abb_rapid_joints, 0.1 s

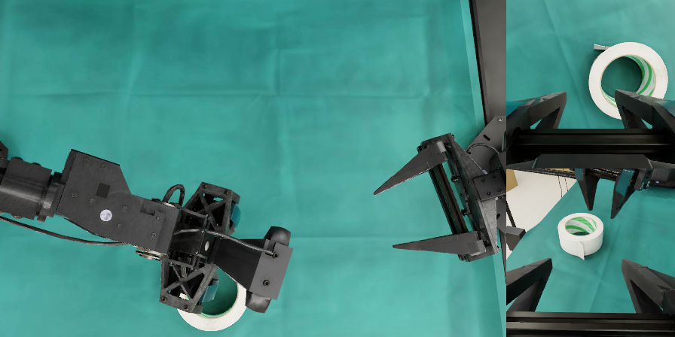R joints 15 -38 80 0 -29 -1, -83 -191 190, -28 94 -22, 96 29 1, 65. L joints -17 13 11 -2 51 4, -124 29 113, -8 -25 -97, -95 32 0, 50. Camera -151 1 780, 21 -3 -98, -1 -100 3
T_ROB_R: MoveAbsJ [15.3,-38.5,79.6,0.5,-28.6,-1.2], vmax, fine, tool0;
T_ROB_R: g_MoveTo 65.0;
T_ROB_L: MoveAbsJ [-16.6,13.2,11.0,-1.9,50.9,4.1], vmax, fine, tool0;
T_ROB_L: g_MoveTo 50.0;

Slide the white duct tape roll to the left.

T_ROB_R: MoveAbsJ [16.3,-36.9,79.8,-0.5,-29.9,-0.3], vmax, fine, tool0;
T_ROB_L: MoveAbsJ [-17.4,17.8,3.3,-1.3,58.6,4.0], vmax, fine, tool0;
T_ROB_L: g_MoveTo 49.0;
